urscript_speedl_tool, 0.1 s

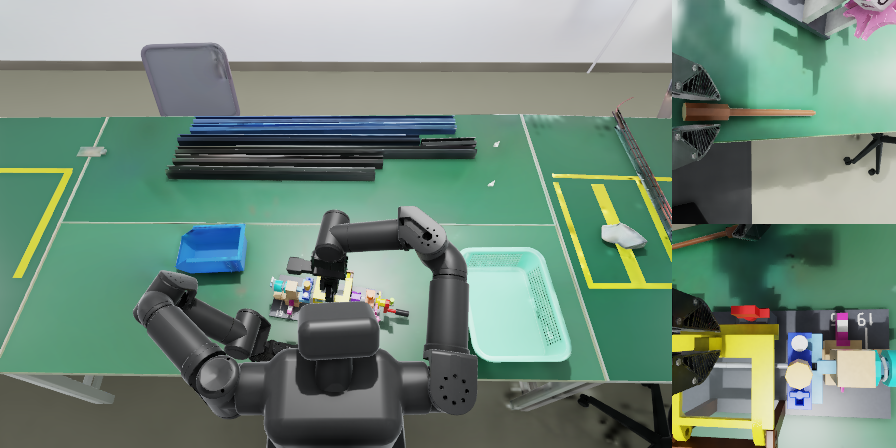R -22 1230 514, 0 100 -3, 17 3 98, 18. L -46 1364 320, 67 74 0, 1 0 -100, 25. Camera 1384, 0 84 54, 100 1 0

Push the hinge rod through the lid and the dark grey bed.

speedl(in_tool([0.000, 0.000, 0.000, 0.00, 0.00, 0.00]), a=5) # right
rq_move(255) # right
speedl(in_tool([-0.001, 0.004, 0.002, 0.00, 0.00, 0.00]), a=5) # left
rq_move(255) # left
